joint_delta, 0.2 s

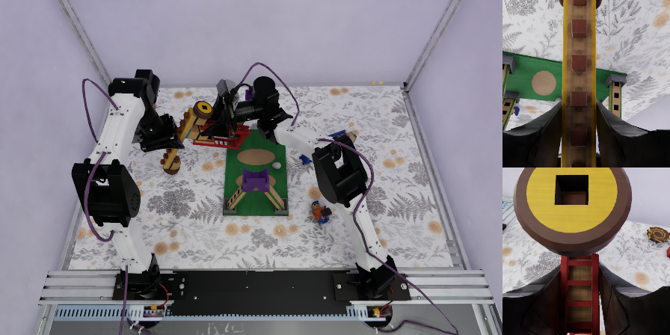R joints 34 136 109 33 -71 4, 394 158 215, -27 96 3, 96 27 2, 31. L joints -2 108 106 -84 6 -108, 372 239 172, 7 -10 -99, 96 28 4, 31. Camera -169 11 944, 51 1 -86, 1 -100 -1

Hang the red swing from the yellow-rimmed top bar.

R492508468522481531469 L505494504494511510469
